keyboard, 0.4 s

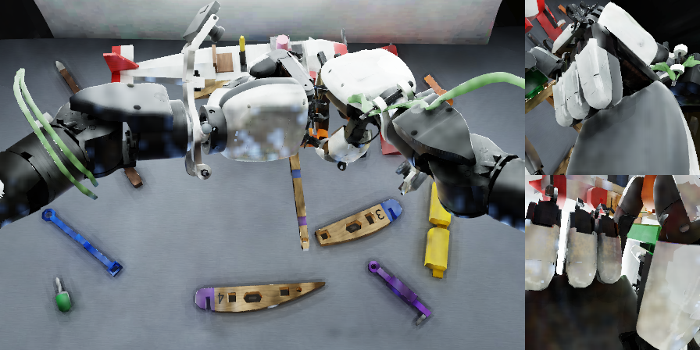R 75 638 363, -71 70 -6, 11 3 -99, 10, tips 39 89 67, 40 55 72, 25 72 4, 40 72 -9, 54 69 -26. L 8 580 401, 11 86 50, 98 -2 -17, 14, tips 31 -88 67, 31 -49 67, 17 -69 6, 31 -69 -8, 46 -70 -20. Camera 745, 0 90 44, 100 0 0

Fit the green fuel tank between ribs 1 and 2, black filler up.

R> x10 L> d3 f4 s2 x14
